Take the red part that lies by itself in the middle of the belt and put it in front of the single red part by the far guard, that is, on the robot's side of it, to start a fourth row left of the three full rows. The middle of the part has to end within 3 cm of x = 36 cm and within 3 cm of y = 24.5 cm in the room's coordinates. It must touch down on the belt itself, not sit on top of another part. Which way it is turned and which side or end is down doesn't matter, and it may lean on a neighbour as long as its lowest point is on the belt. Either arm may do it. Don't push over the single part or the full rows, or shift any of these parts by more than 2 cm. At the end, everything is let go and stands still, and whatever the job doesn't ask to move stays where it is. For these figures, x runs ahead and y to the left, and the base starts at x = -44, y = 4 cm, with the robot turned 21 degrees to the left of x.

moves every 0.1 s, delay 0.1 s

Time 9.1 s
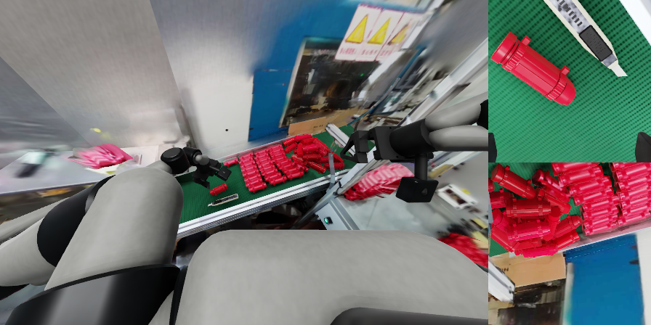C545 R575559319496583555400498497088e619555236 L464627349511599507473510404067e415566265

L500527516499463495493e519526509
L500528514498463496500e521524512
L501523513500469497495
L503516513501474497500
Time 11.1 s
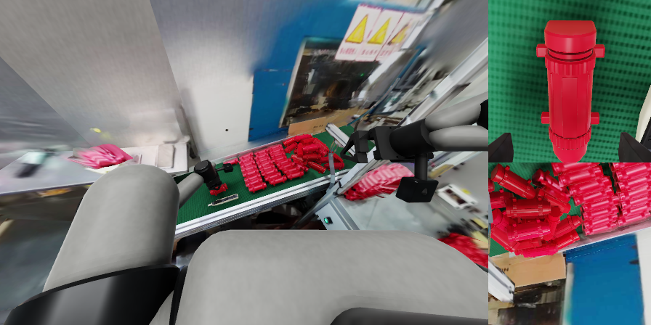C545 R575559319496583555400498497088e619555236 L465650357511599513543507410051e432586271

L504519503
L505517502
L504515501
L503512500
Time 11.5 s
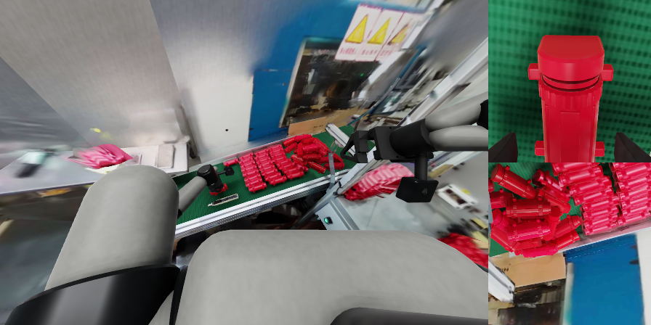C545 R575559319496583555400498497088e619555236 L466657358511599513543507410049e435589271

L502509500
L502507501
L501504501500501500495
L501502500500501500495
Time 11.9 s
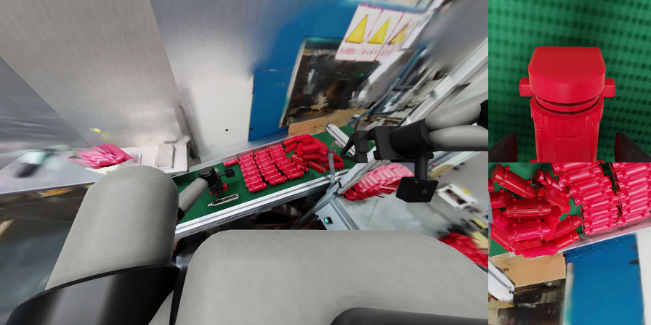C545 R575559319496583555400498497088e619555236 L466660358512599513543506410046e436590271

L501500500501501500490
L500500500500501500490
L500501499500501500490
L501500500500501500490
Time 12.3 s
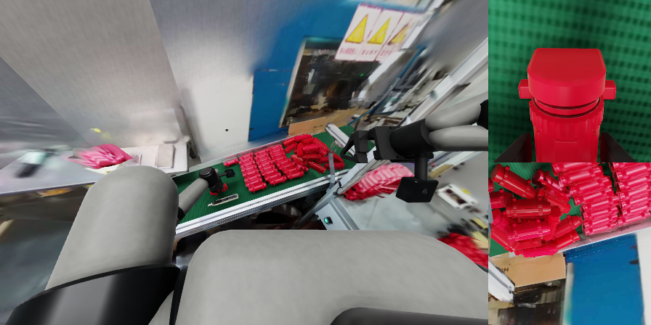C545 R575559319496583555400498497088e619555236 L466660358512598513543507410031e437590271

L501500500500500500490
L500500500500500500490
L500501499500500500495
L500495499500501500495
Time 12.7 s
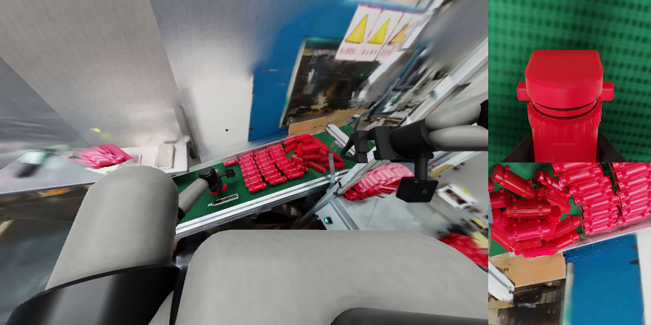C545 R575559319496583555400498497088e619555236 L466660358511598513543507410028e436590271

L501489499500501500495
L504482505500502500505
L508477511499503500500
L514473525501504501500
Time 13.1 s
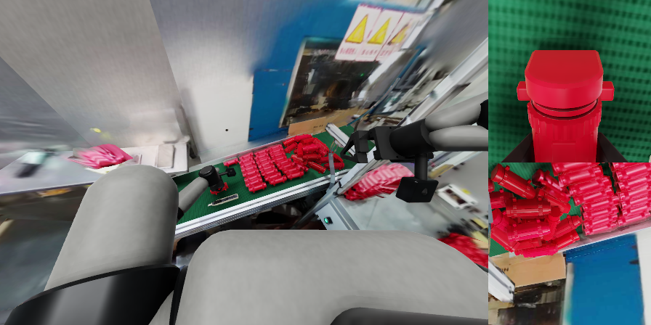C545 R575559319496583555400498497088e619555236 L468655359512599512539506408028e436588274

L518473533502505501500
L521478537501506500500
L521482539501506500500
L515485537501504500500
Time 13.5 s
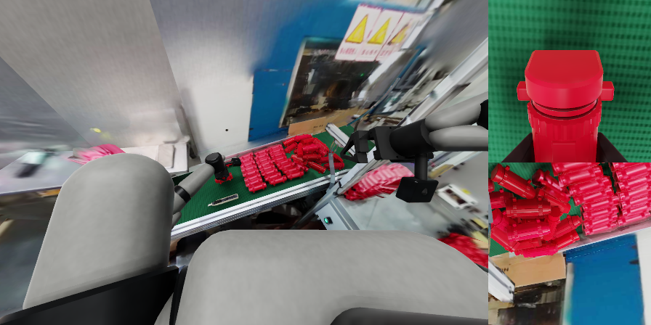C545 R575559319496583555400498497088e619555236 L474647373511599513533509406028e441584284

L512488532501504500500
L505492523500503500500
L501495517
L499496510
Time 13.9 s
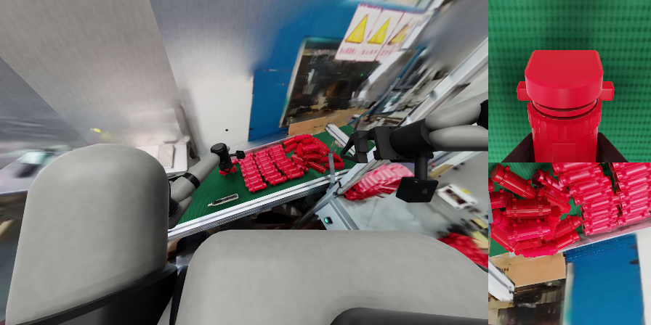C545 R575559319496583555400498497088e619555236 L478645382511599513528509404028e446581292

L500497505
L501498501
L500498501
hold
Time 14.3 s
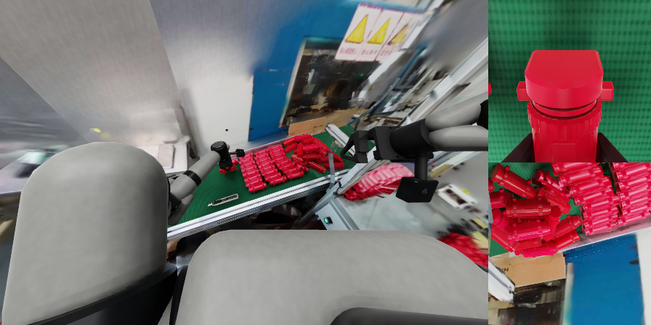C545 R575559319496583555400498497088e619555236 L478644383511599513528509404028e447580293

hold
L499498501
hold
hold
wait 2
